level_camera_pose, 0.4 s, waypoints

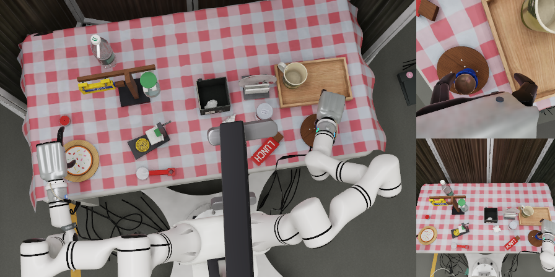R 379 1717 397, -7 100 3, 25 -1 97, 91, tips 4 47 130, 4 154 138, -8 89 82, -26 88 79, -46 93 78. L -440 1599 255, 17 81 56, -21 -52 83, 103, tips -4 36 131, -5 155 139, 9 85 83, 27 86 78, 45 93 75. Camera 1814, 0 99 17, 100 0 0
R595929349493600503525499597091t500500500i500500500m500500500r500500500l500500500 L390900314517581556479448583103t500500500i500500500m500500500r500500500l500500500

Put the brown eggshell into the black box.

R601931337500600500522500598097i500499500
